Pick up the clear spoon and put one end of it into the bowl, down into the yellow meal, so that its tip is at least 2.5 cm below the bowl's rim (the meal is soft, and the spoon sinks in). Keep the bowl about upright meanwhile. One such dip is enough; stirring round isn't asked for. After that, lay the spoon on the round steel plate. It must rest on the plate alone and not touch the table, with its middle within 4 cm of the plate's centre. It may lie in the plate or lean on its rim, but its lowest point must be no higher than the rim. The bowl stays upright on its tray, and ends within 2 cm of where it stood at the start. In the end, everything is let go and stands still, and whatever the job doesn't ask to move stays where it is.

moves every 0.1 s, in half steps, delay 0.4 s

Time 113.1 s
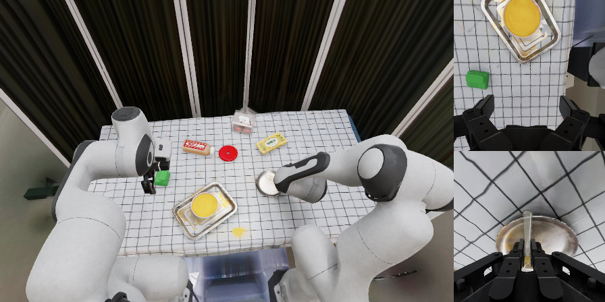C556 R558768392471593524443504418008e597623317 L436705357500600496505496400085e444618242

R472524479493498507492
R472524479493498507492
R472524479493498507492
R475520482495498508492
R483514486497498506492
R493508493
R498502498
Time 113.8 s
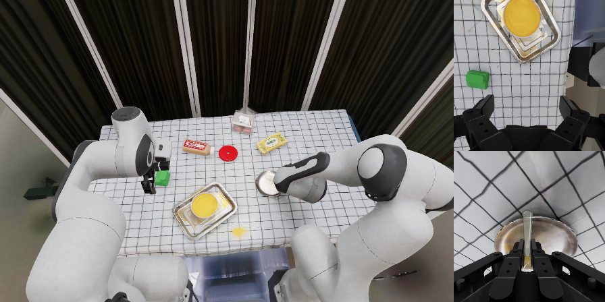C556 R558768391470593524443503418008e598623317 L436705357500600496505496400085e444618242

R502500498
hold
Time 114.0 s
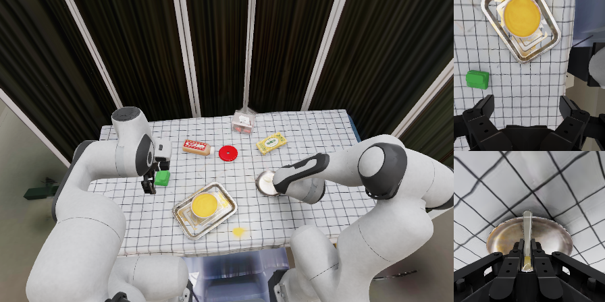C556 R556770390468592522444500417008e599624319 L436705357500600496505496400085e444618242

hold
R502498500500498498528
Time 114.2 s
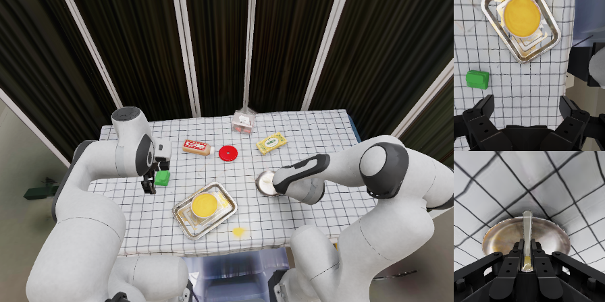C556 R555771390467592521444499417008e599625319 L436705357500600496505496400085e444618242

R502498500500498498528
R502498500500500498527
